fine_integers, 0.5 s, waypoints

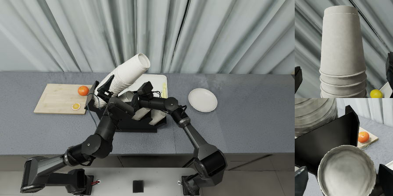R 332 47 262, 33 90 -29, 87 -41 -28, 84. L 260 47 443, 96 -27 10, -13 -71 -69, 104. Camera -82 -27 883, 56 -2 -83, 1 -100 3
33223,4691,26201,-18172,-8960,-10900,8379,25987,4668,44250,-16459,9390,-20330,10440

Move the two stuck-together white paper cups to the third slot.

32895,2945,27412,-18149,-8894,-10968,8564,26503,4534,44283,-16510,9337,-20347,10592
